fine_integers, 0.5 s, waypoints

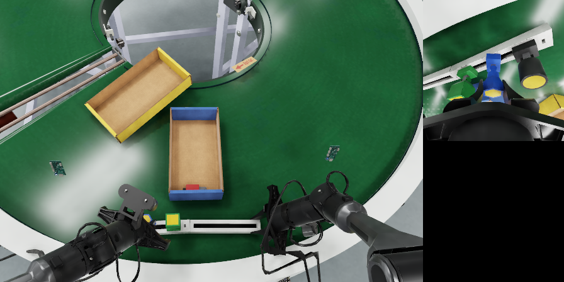R 215 -158 18, 1 55 -84, 100 -1 0, 30. L 214 106 75, 46 -26 -85, 47 88 -2, 26. Camera -2 2 850, 48 -6 -88, -2 -100 5
21484,-15822,1799,-19043,-18818,-5682,2992,21387,10640,7533,6178,25286,-2044,2626

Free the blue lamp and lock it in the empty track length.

21350,-15911,1428,-19016,-18928,-5581,0,21728,10180,7816,980,25520,-607,0
